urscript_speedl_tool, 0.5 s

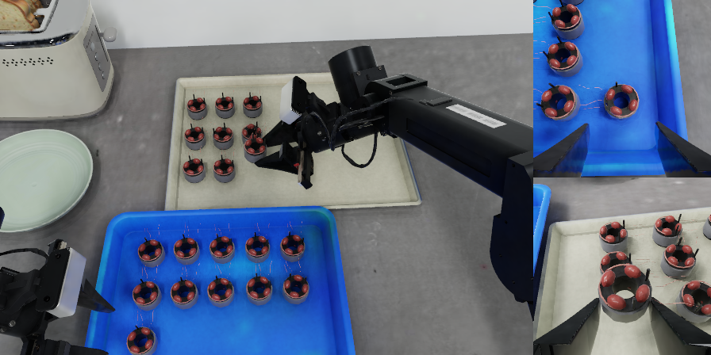R -5 549 443, -83 55 6, 8 2 100, 35. L -195 537 167, 61 79 1, 4 -2 -100, 48. Camera 604, 0 81 59, 100 0 0

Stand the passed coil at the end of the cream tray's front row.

speedl(in_tool([-0.038, 0.000, 0.027, 0.00, 0.00, 0.00]), a=5) # right
rq_move(196) # right
speedl(in_tool([-0.003, -0.001, 0.056, 0.00, 0.00, 0.00]), a=5) # left
rq_move(117) # left
